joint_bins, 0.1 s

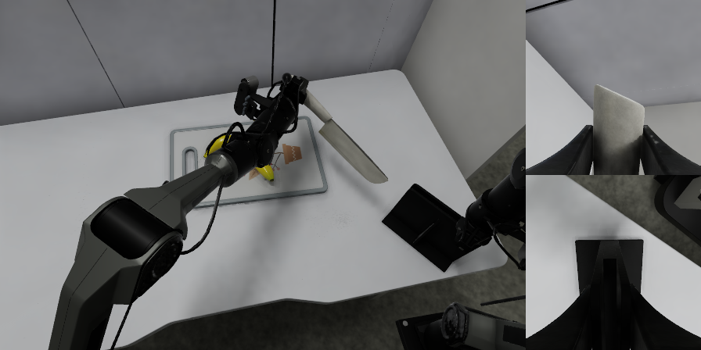R joints -30 77 -36 -3 54 117, 161 -396 96, -7 -5 -100, -56 83 0, 20. L joints -42 135 -103 -22 -16 -55, 502 -140 180, 78 -60 -19, 3 -26 96, 35. Camera 14 22 700, 49 -9 -87, -17 -98 0

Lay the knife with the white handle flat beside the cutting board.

128 128 128 128 127 128 152 134 124 129 137 138 130 0
